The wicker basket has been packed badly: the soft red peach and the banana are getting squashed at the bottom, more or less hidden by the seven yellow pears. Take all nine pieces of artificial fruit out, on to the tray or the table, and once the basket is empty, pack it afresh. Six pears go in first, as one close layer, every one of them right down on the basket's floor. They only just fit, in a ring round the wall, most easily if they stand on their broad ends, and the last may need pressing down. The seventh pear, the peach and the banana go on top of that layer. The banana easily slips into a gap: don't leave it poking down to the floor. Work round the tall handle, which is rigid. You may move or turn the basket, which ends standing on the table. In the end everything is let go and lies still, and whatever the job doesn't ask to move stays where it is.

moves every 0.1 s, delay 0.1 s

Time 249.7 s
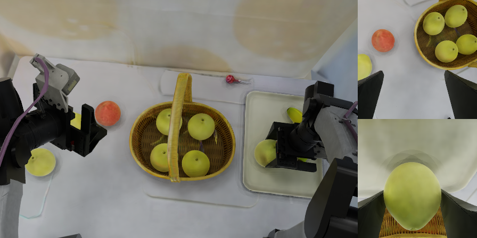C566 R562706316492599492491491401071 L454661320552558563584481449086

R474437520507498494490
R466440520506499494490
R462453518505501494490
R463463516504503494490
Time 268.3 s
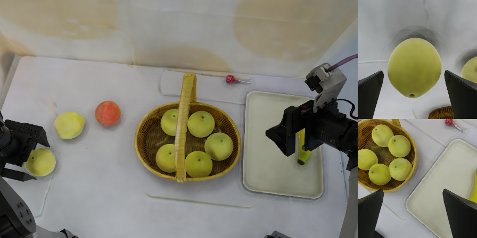C566 R555661319449557564584519550084 L411710311497600500523501597086

L500508501
L499505501
L500502500
L499501501501500501469
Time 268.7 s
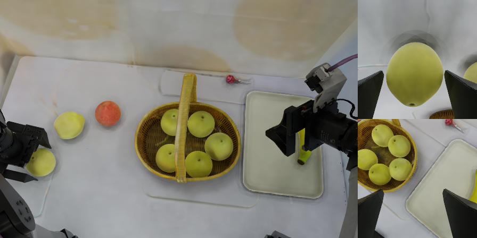C566 R555661319449557564584519550084 L411712311497600499523501597086

L499500502501500501469
L499499502501500500483
L499499502501500500486
L499499502501500500487
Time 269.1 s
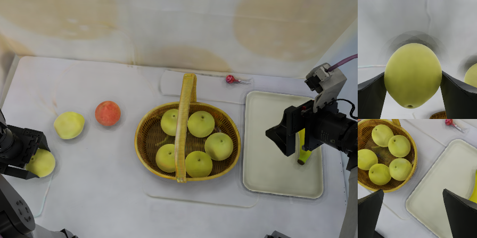C566 R555661319449557564584519550084 L411712311497600499523502597069

L500499502501500500487
L500499502
L500499502
L500499502
L500499502
L500499502
L500499502
L500499502
L500499502
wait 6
L507489503
L514480504
L528466509502499501490
L538455516504498502490
L539455521506496503490
L537463520506495503490
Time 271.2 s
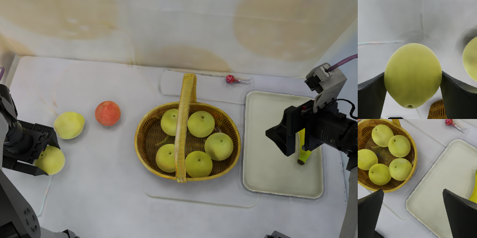C566 R555661319449557564584519550084 L422703313498600498526503597069

L536471516504494502490
L524479511503494502490
L524479511503494502490
L530477511503495502490
